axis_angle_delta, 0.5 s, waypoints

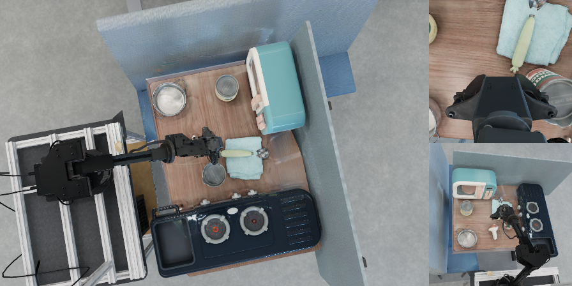R 346 19 73, 20 3 -98, 13 -99 0, 40. Camera 344 -18 964, 1 5 -100, 99 -16 0

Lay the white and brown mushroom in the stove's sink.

position: -7.7 0.5 -0.3; rotation: 0.02 -0.57 0.82 5.8
